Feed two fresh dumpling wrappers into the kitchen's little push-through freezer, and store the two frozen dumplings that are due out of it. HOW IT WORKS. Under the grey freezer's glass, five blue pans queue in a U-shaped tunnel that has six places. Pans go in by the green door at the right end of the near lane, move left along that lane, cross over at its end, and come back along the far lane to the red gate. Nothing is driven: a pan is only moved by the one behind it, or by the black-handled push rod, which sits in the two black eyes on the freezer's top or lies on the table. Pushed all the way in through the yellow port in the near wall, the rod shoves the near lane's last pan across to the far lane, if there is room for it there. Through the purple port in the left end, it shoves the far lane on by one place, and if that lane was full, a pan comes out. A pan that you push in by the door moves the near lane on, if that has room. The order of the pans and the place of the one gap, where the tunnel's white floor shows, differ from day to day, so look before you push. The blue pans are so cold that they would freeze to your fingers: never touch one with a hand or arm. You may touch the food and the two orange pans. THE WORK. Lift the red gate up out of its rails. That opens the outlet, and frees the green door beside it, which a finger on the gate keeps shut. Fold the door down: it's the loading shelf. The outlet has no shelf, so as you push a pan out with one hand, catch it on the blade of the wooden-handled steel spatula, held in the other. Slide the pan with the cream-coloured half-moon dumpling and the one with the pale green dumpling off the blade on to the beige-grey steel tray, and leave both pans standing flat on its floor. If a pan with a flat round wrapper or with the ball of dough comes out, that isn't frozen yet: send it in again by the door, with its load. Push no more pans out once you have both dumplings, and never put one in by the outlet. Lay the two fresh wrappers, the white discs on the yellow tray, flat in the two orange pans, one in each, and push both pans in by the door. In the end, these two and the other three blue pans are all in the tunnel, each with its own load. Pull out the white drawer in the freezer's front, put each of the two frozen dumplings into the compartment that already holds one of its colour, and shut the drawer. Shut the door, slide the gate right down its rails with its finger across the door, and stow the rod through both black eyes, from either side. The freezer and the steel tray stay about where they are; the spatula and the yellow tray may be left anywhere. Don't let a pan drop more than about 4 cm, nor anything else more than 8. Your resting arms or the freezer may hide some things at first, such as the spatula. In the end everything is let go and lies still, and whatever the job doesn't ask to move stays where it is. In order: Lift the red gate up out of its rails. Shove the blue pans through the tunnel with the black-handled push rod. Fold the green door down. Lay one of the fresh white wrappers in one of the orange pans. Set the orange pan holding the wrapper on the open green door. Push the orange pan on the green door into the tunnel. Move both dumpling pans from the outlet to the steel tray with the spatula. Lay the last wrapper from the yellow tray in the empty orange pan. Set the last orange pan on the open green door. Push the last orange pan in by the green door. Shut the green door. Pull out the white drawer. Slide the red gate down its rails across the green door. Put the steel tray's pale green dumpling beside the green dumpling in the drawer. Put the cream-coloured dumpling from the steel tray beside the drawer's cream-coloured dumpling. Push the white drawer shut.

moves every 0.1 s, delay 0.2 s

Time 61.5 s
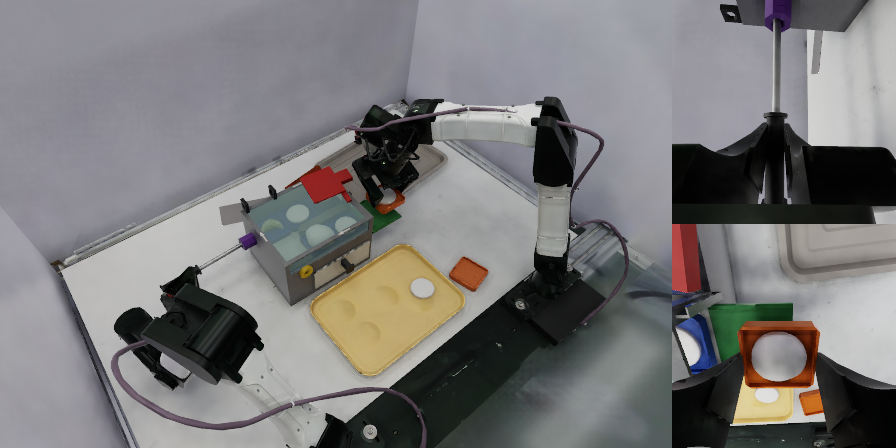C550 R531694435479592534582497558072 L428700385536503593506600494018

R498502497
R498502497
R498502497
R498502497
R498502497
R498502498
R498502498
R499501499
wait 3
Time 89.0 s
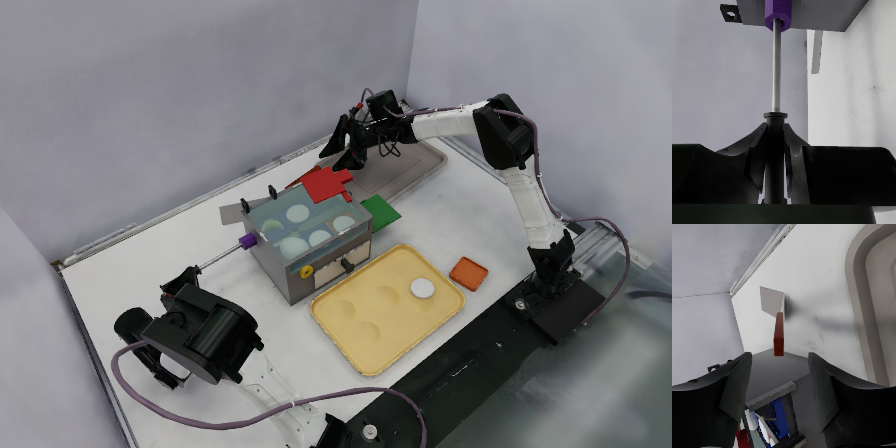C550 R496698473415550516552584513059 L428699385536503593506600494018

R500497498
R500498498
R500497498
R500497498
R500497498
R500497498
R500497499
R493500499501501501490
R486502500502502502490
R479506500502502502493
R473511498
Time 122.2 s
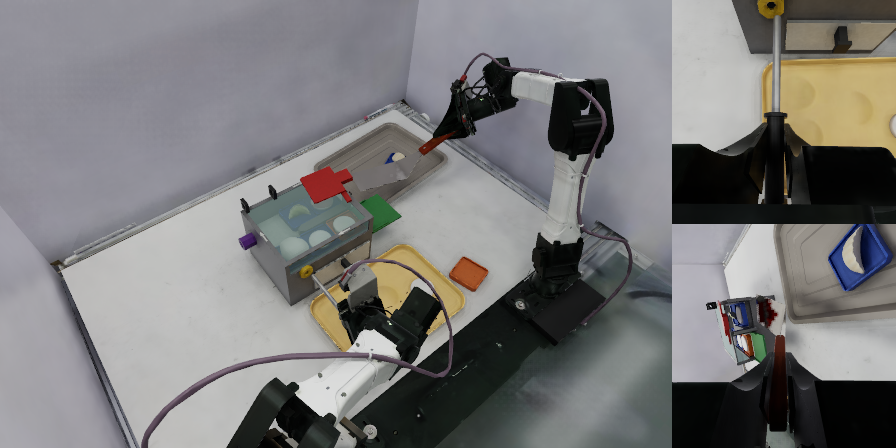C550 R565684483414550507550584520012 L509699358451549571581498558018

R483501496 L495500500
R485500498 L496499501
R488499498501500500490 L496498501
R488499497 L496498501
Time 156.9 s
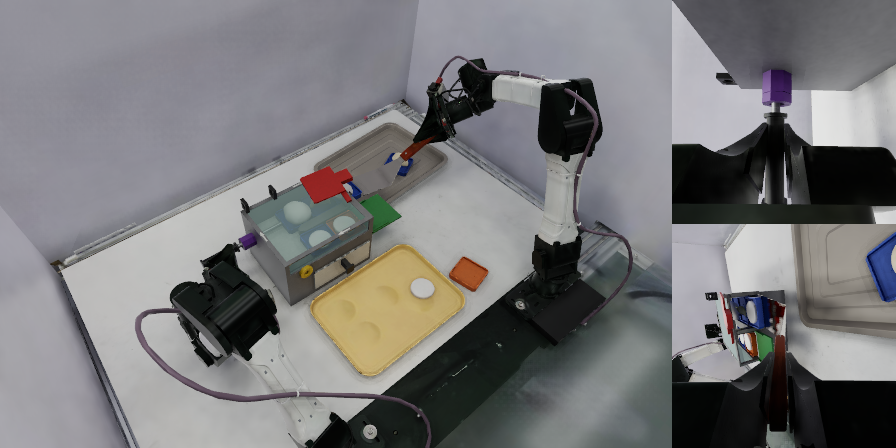C550 R553684478413549500547584525012 L446699400540501592503600497018

L508500508
L507500505500500500490
L505500504
L504500504
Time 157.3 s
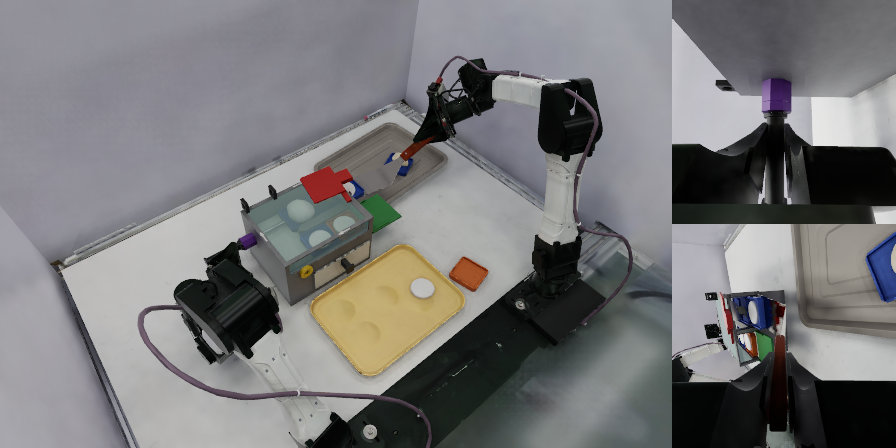C550 R553685478413549500548584525012 L448699401541502591503600497018

L504500504
L504500504
L504500504
L504500504
L504500503
L503500503
L503500502
L504500502
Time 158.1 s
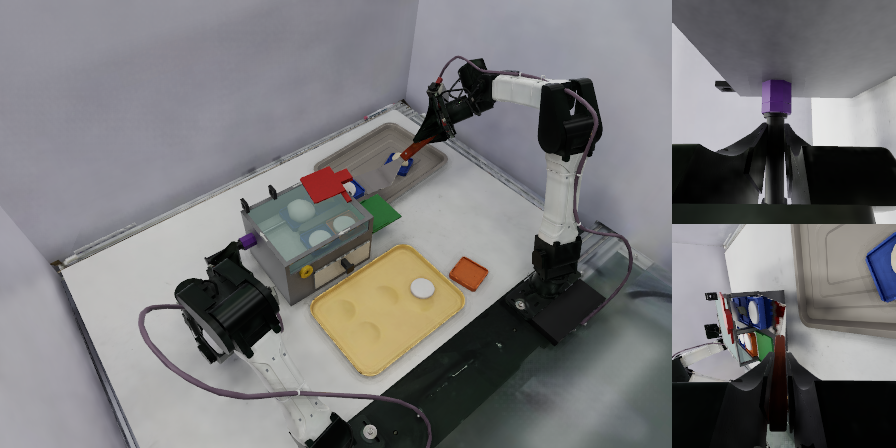C550 R553685478413549500548584525012 L448699402540502591503600497018

L504500502
L504500502
L504500502
L504500502
L504500502
L503500502
L503500502
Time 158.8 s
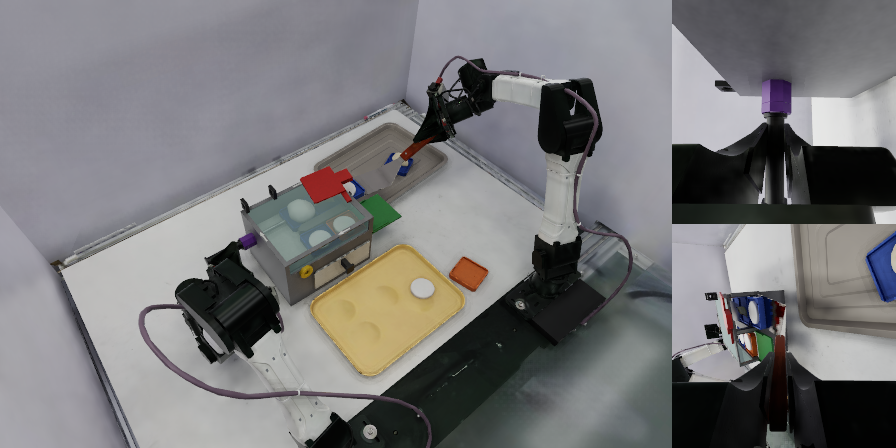C550 R553685478413549500548584525012 L448699402540502592503600497018

L503500502
L503500502
R505499503500499501490 L499501496
R511498506499498502490 L494502491499502500490
R519496511 L482501482500501500490
R524493515 L471501473500500501490
R520490511 L471500474
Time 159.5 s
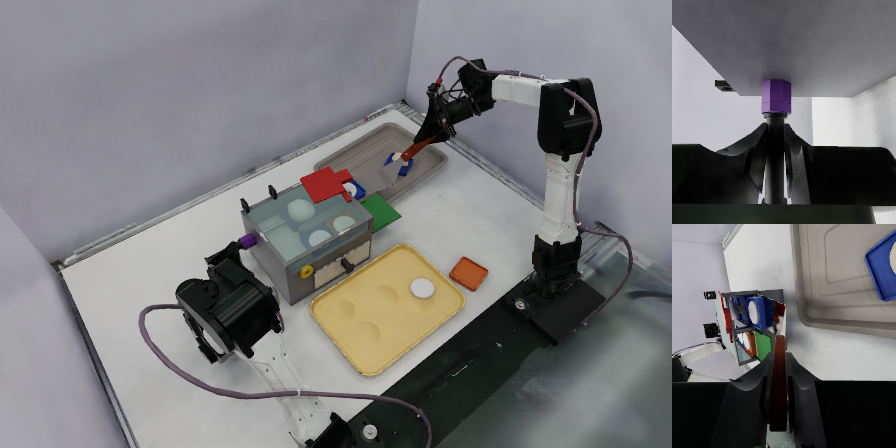C550 R554685478413550499548584526012 L448699402540502592503600497018

R519485507499499503490 L465501469500499501490
R517482505499498504490 L464501467500499500490
R512483503498498504490 L469501473
R513474504498498505490 L466500469500498500490
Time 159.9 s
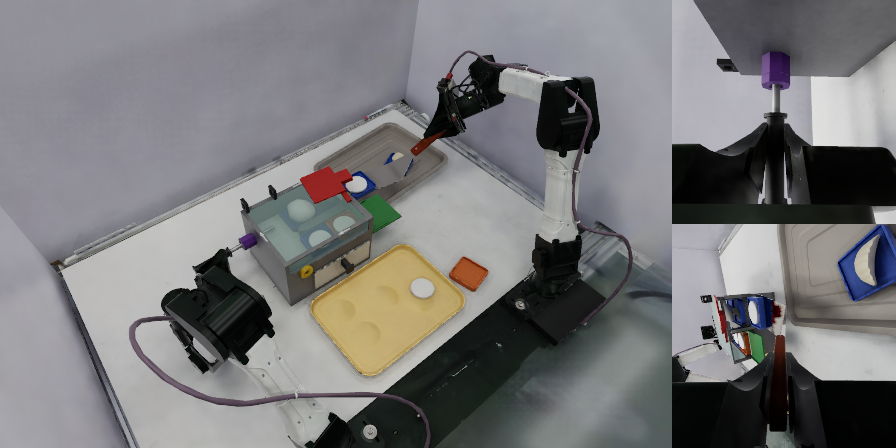C550 R561685484414551501550583526012 L442700396538502592503600497018

R515467503497498504490 L464499467500497501490
R511469501497498504490 L469498472
R515471486498498503490 L468496466500494501490
R518478468496498501490 L468494461501490502490
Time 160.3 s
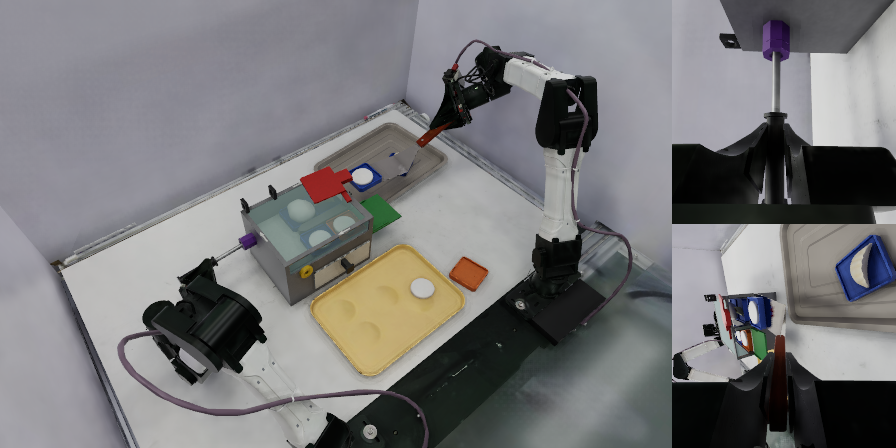C550 R565679488414551502549583527012 L434700389536501593502600497018

R516483467496498501490 L472494465501490502490
R519481460498498501490 L476493462499487496490
R521480457501499500490 L483492462496484490490
R523484451501499500490 L492489464494483484490
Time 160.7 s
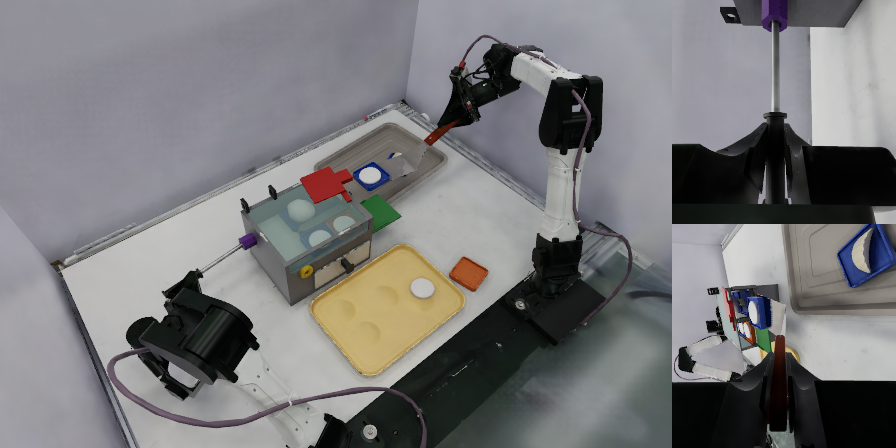C550 R569677484414552500550583526012 L428700381531501595502600498018

R523486450501499499490 L496483468493482482490
R511488459503499498490 L499484472493482479490
R500491467503499497490 L501491473492482476490
R491494475504500495490 L503496473491482474490
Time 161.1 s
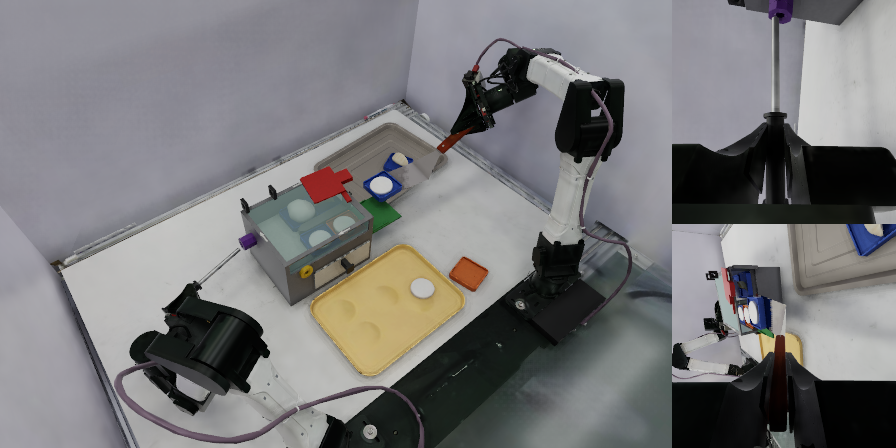C550 R575673472415552500550582527012 L430699374520503598517598493018

R485496480504501494490 L503498472490482473490
R484496484503501495490 L504498472490482472490
R487496488503502495490 L505500472490481472490
R494496494501503498490 L507505471489481470490
